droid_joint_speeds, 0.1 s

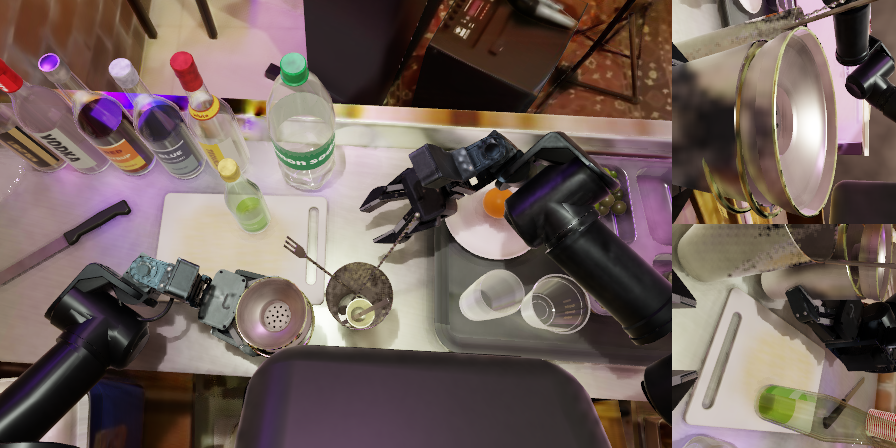R joints -32 -34 51 -92 -11 8 75, 365 -15 96, -34 74 -57, 91 42 0, 48. L joints 16 46 -22 -102 23 -20 -75, 202 111 88, -25 -95 -17, -97 25 0, 76. Camera 139 32 810, 29 2 -96, 7 -100 0

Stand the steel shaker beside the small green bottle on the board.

[0.00, 0.00, 0.00, 0.00, 0.00, 0.00, 0.00, 0.55, 0.19, 0.15, 0.12, 0.04, 0.10, -0.19, -0.03, 0.68]
